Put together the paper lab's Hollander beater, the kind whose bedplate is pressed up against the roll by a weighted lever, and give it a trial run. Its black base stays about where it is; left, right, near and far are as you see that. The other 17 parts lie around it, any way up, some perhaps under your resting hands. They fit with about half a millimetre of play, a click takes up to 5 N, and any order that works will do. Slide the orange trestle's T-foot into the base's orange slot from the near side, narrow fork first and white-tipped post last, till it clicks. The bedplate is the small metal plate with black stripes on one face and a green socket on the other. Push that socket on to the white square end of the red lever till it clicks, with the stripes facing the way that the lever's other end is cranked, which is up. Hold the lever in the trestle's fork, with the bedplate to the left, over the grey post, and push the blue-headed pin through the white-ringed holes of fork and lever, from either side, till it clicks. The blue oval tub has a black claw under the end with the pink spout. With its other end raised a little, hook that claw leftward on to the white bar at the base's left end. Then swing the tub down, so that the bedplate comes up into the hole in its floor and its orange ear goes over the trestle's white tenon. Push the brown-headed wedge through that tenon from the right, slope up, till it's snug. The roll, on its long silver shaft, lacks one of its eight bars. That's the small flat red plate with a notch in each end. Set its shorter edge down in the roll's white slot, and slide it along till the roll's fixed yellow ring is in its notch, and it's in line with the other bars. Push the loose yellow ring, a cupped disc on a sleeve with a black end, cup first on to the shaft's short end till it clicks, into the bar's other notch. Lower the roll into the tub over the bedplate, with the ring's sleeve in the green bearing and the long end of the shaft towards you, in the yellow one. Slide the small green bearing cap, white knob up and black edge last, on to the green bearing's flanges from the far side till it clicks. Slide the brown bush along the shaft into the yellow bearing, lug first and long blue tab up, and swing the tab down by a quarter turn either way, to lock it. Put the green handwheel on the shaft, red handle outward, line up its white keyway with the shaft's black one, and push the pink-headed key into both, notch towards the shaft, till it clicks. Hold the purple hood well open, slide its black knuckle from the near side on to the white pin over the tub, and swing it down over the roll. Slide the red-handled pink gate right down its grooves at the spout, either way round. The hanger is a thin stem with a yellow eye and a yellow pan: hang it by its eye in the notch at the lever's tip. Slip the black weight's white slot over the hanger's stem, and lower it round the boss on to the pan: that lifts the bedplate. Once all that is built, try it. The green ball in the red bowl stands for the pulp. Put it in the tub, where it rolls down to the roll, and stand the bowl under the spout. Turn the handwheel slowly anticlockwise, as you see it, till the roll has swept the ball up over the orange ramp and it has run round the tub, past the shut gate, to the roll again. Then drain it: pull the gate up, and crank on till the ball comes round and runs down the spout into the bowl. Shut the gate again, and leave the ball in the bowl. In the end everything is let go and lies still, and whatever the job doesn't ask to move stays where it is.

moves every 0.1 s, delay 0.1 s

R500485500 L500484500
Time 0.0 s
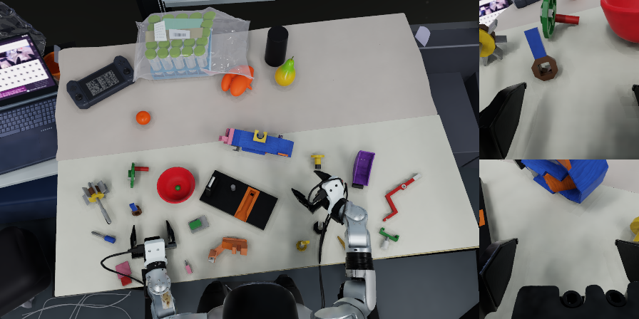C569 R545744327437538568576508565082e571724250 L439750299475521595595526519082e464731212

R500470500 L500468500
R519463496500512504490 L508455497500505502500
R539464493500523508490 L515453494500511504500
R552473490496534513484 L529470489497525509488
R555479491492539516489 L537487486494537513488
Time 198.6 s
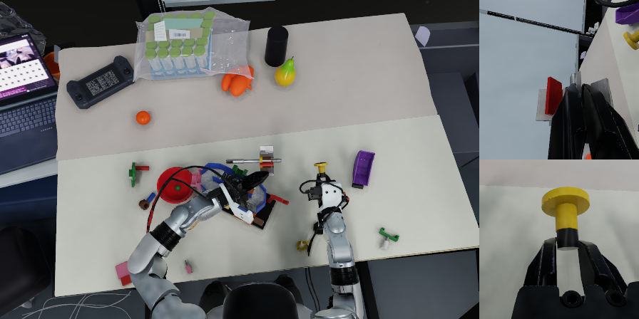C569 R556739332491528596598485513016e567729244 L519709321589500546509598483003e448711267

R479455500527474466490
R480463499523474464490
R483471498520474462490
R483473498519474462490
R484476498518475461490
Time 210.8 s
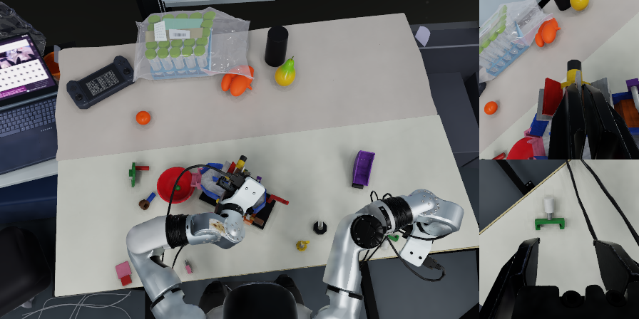C569 R599723285493600498413494549045e560678280 L502708322518542589578548461003e452688277

R505495497498500496500
R503497499
hold
hold
hold
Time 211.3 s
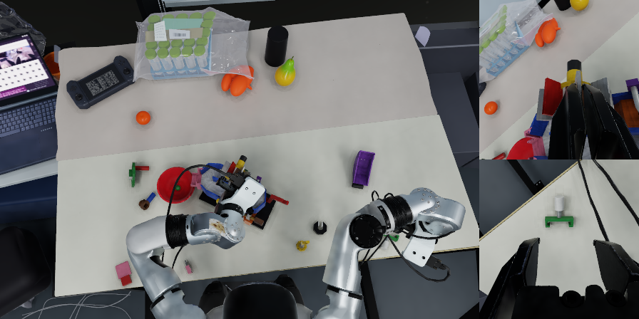C569 R600722285496600496413499549045e560677280 L502708321518542589578548461003e452688277

hold
hold
L500500501501500501498
hold
hold
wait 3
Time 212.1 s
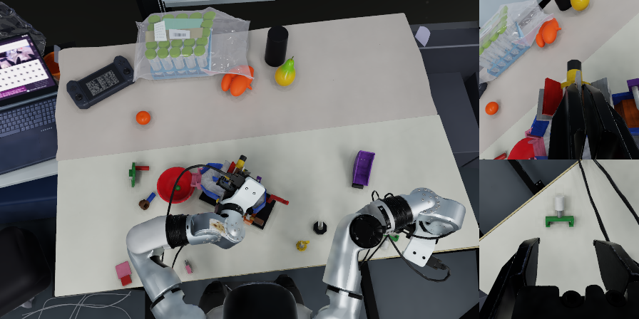C569 R600722285496600496413499549045e560677280 L502708322518541589578549461003e453688277

hold
L501501500
L501503500501500501498
L501505500501500502498
L500507500
L500510499500500503498
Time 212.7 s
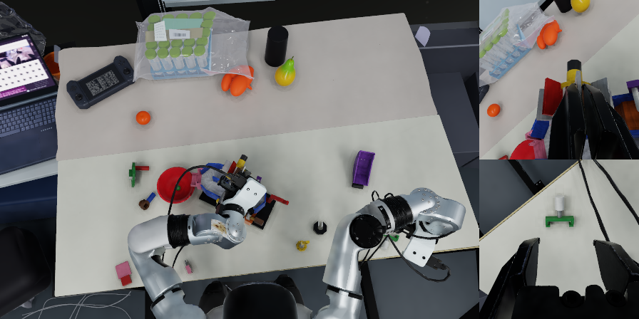C569 R600722285496600496413499549045e560677280 L503709322518540590577551462003e453688277

L500512499500500503498
L501511498
L500513498499500503498
L501514497499501503498
L502511497
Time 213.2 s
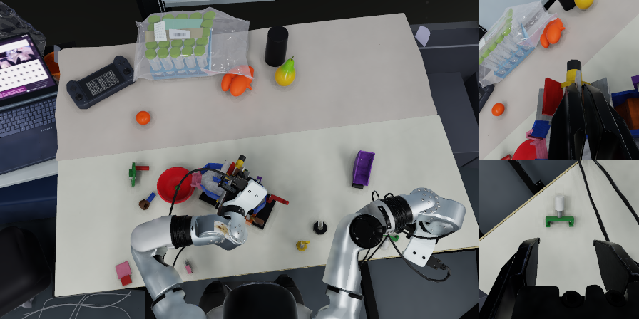C569 R600722285496600496413499549045e560677280 L502711322515538591575556465003e454690278

L502513497498501502498
L502516497498501502498e502502501
L502516497498501502498
L500500500500500500498
L500500500500500500498
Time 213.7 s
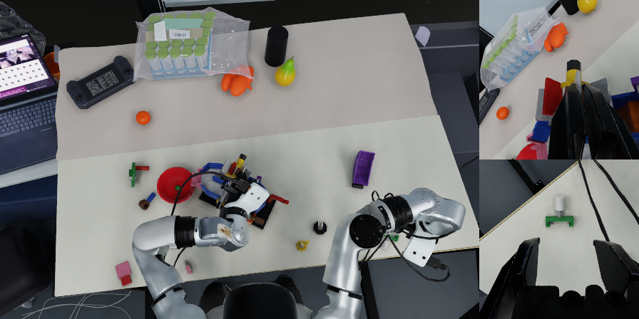C569 R600722285496600496413499549045e560677280 L503712323514534593574558467003e455690278

hold
hold
L500502500
L500502500
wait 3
L500501498497501500498
L499501496495501500498
L500501495495501501498
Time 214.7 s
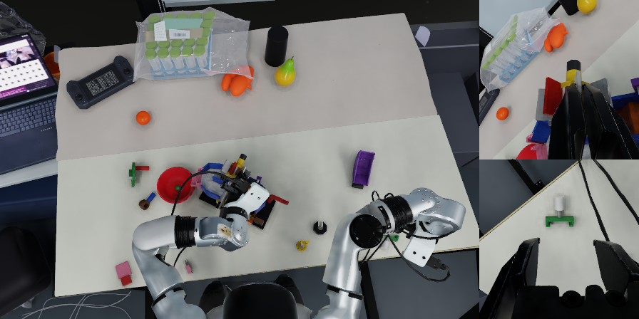C569 R600722285496600496413499549045e560677280 L503711322515535592575558466003e455690278

L500502495495501501498
L500503497497501501498
L500502498497501500498
L500502498
L500502498
